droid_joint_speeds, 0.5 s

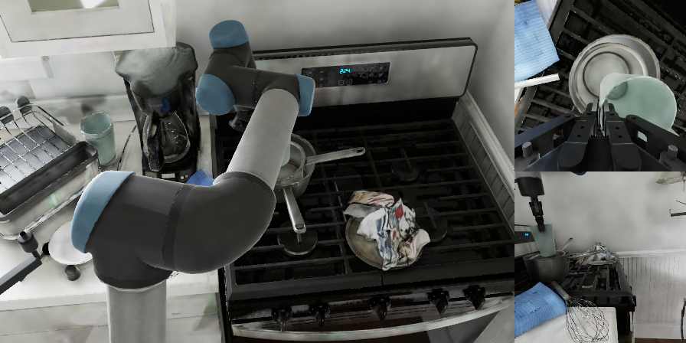R joints -182 -68 79 -105 -103 -48, 666 58 248, 6 -22 -97, 71 -68 20, 4. Camera -186 -107 1103, 64 13 -76, 20 -98 0

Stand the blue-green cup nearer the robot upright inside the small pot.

[0.01, 0.04, 0.09, -0.13, -0.03, 0.01, 1.00]
